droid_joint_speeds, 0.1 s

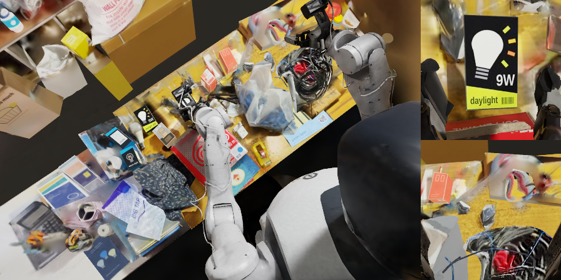R joints -53 -65 81 -111 -65 10 79, 564 -254 327, 81 11 -57, 14 -99 2, 120. L joints 65 -95 -73 -83 93 28 -61, 546 166 80, 63 14 -77, 21 -98 0, 88. Camera 175 226 1129, 20 -7 -98, -39 -92 -1

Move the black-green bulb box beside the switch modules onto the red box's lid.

[0.00, 0.00, 0.00, 0.00, 0.00, 0.00, 0.00, 0.00, -0.03, -0.04, -0.06, 0.38, -0.17, -0.03, 0.44, 0.28]
